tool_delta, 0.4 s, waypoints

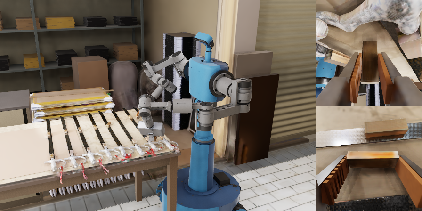R -138 785 1945, -64 75 -17, -25 1 97, 45. L -21 770 1585, 16 76 63, -97 1 23, 15. Camera 806, 0 34 94, 100 0 0

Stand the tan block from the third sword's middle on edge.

R499500502500500500495 L501500500500500500496
